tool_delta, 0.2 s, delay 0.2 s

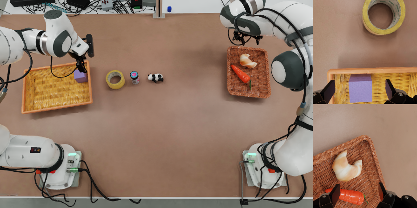R 520 867 671, 51 81 -28, 71 -59 -39, 72. L -408 907 559, 0 100 -6, 20 -6 -98, 89. Camera 1042, -1 94 34, 100 1 0

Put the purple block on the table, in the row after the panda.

R500500500500500500499 L436498498507501496501
